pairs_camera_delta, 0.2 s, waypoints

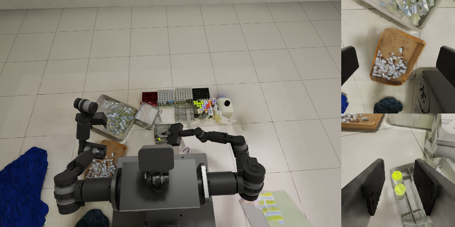R -59 167 1422, -78 17 60, 18 -86 47, 30. L -468 87 1255, 0 46 89, 100 -5 2, 86. Camera 1480, 0 -46 -89

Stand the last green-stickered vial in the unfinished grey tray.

R: position x=+1 y=-5 z=-8 rotation rx=+0.1 ry=+0.4 rz=-0.1 grip=-1 | L: position x=+0 y=+0 z=+0 rotation rx=-0.1 ry=-0.1 rz=+0.0
